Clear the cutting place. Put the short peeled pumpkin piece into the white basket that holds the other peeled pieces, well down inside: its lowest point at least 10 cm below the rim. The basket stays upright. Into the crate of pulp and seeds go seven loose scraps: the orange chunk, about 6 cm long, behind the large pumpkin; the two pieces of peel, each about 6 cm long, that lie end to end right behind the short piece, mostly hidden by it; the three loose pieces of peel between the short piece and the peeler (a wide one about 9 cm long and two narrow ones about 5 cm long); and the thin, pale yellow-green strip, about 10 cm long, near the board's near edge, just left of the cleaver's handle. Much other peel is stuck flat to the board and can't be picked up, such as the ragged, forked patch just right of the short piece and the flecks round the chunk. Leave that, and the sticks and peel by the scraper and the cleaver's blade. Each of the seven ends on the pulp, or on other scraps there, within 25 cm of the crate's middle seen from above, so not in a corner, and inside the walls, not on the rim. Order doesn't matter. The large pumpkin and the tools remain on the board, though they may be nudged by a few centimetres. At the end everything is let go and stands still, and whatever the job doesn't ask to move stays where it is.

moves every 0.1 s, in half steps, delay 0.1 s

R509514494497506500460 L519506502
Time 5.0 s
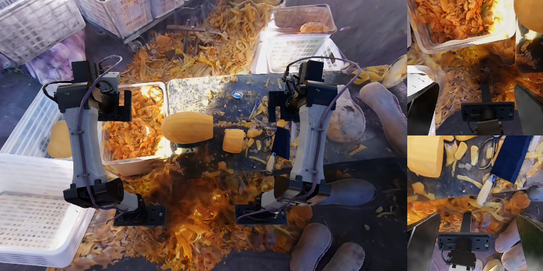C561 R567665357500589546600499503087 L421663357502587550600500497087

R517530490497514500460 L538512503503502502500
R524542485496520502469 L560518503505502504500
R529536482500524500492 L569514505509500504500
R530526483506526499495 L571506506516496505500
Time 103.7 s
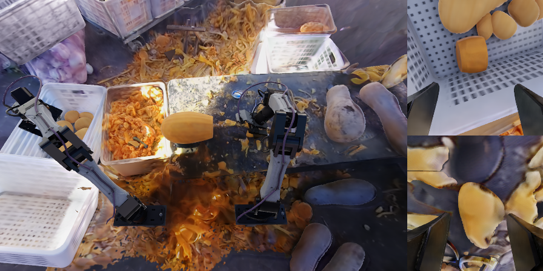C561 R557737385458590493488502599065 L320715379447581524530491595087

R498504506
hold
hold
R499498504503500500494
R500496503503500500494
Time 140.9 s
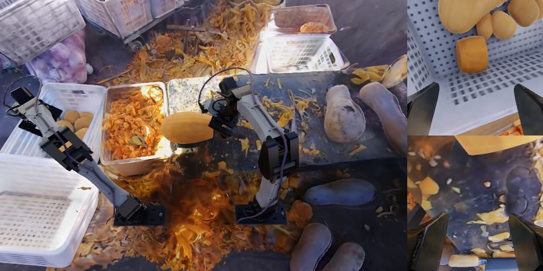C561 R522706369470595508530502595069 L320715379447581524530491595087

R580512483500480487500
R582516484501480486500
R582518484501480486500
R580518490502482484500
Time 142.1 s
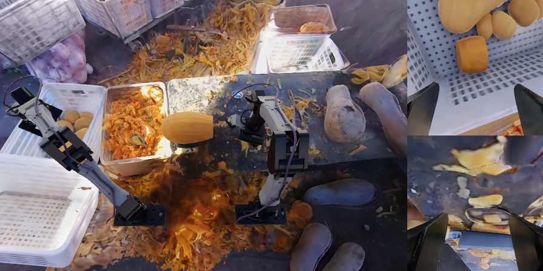C561 R555722368486599500514501599069 L320715379447581524530491595087

R537530501499490492500
R536528499499492492500
R527524501500492493500
R517522500499492494500
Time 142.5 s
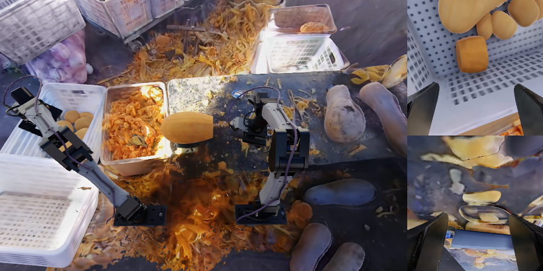C561 R559726368489599500511501599069 L320715379447581524530491595087

R514520501499494494500
R513520500499496494500
R512520497
R512520497
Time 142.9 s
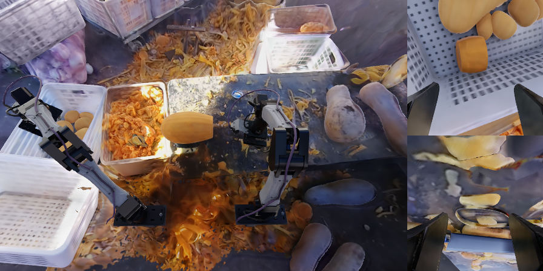C561 R560729368490599500509501600069 L320715379447581524530491595087

R512516497
R511510498
R510504497
R508502496
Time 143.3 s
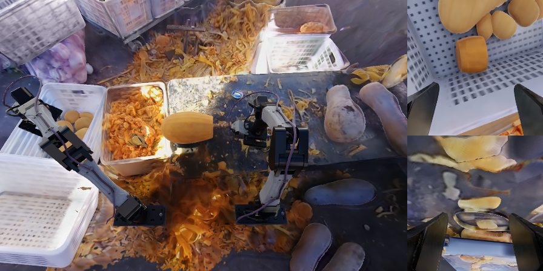C561 R561731369490599501509500600069 L320715379447581524530491595087

R508502496
R509502494
R506502495
R505502494
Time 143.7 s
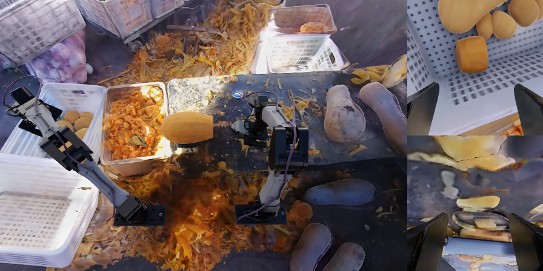C561 R561731369491600501509500600069 L320715379447581524530491595087

R502502494
R501502496
hold
hold
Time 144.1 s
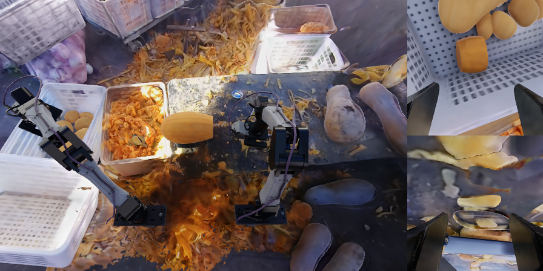C561 R562731368491600500508501600069 L320715379447581524530491595087

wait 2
R500506497
R498514499497504500500
R498522499497506500500
R499524502500508500500
R499516504503508500500
R501508508506508499500
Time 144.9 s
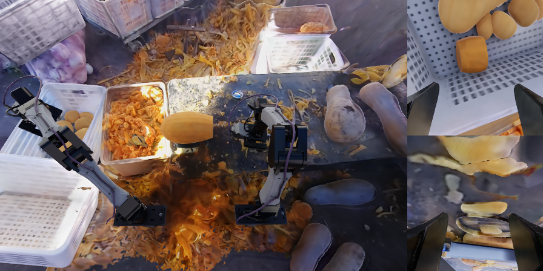C561 R562735367491600497509504600069 L320715379447581524530491595087

R500504510506506499500
R500508510504506501500
R500510507504506501500
R500512507503506500500
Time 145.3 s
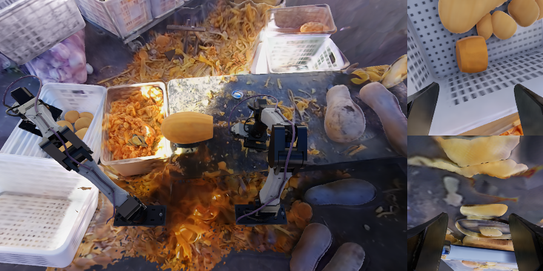C561 R562736367491600498509503600069 L320715379447581524530491595087

R500514507503506500500
R498514509503506500500
R498514509504506501500
R500508507504506501500
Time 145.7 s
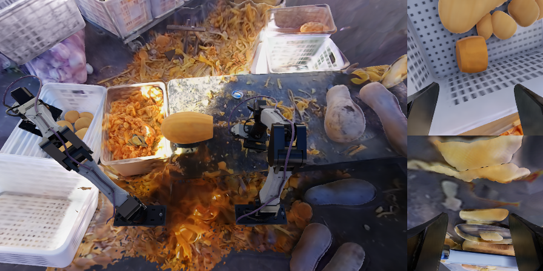C561 R562738367491600497509504599069 L320715379447581524530491595087

R500504507504504501500
R500502507504504501500
R498502509504504501500
R497502508503504500500
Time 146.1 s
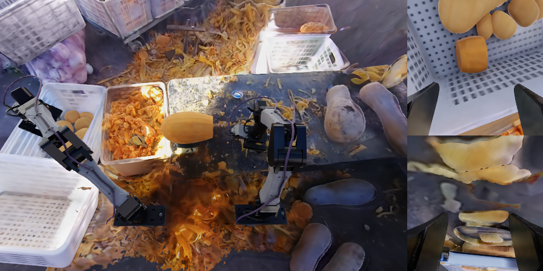C561 R562738367491600498510503599069 L320715379447581524530491595087

R498502506
R498500503
R498500503
R499502502500502500494
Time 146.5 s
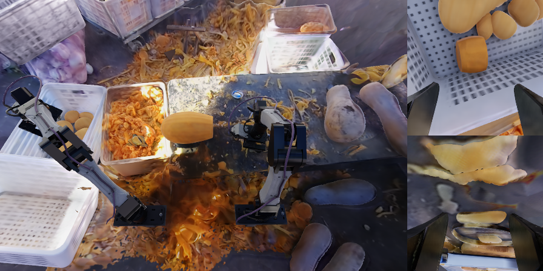C561 R562738368491600499512502599069 L320715379447581524530491595087

R499506502500500500494
R500506500500500500488
R498504499500500500488
R500504497500500500488
